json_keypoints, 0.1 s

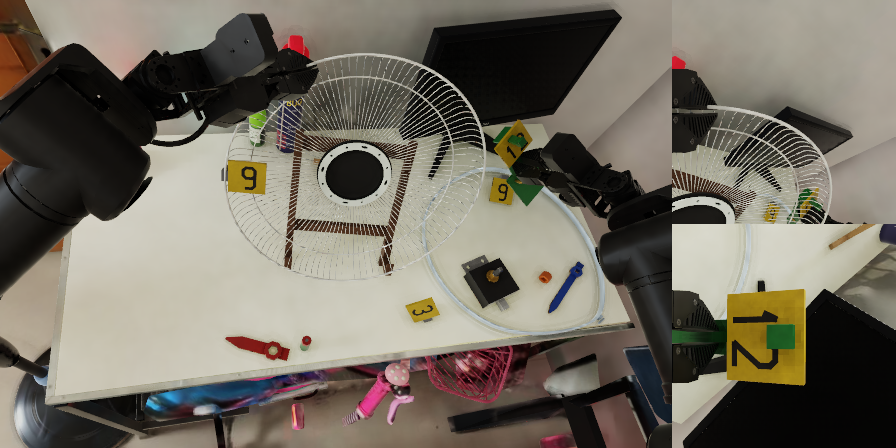R 619 -559 198, 71 8 -70, 57 -65 51, 10. L 636 -108 423, 57 -71 -41, -79 -34 -51, 3. Camera 158 -11 893, 44 -20 -87, -15 -98 14
{"right": {"points": [533.4, -568.4, 281.4, 610.6, -549.2, 190.3, 627.6, -568.8, 205.6]}, "left": {"points": [567.1, -23.0, 471.9, 626.8, -112.1, 416.8, 644.8, -104.4, 428.5]}}

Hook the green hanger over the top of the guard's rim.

{"right": {"points": [530.0, -566.8, 287.3, 613.8, -550.4, 202.3, 624.1, -564.5, 212.1]}, "left": {"points": [568.8, -28.2, 474.6, 631.2, -116.5, 421.7, 646.6, -109.8, 432.4]}}
